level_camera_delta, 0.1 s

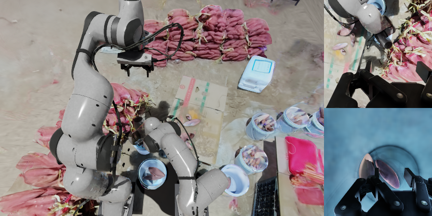R -117 1484 546, 12 96 -24, -90 0 -43, 58. L -102 629 584, 0 100 -8, -100 0 4, 89. Camera 1547, 2 84 54, 100 -2 0

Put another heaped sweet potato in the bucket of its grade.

R500498502500499500501 L500500500500500500500
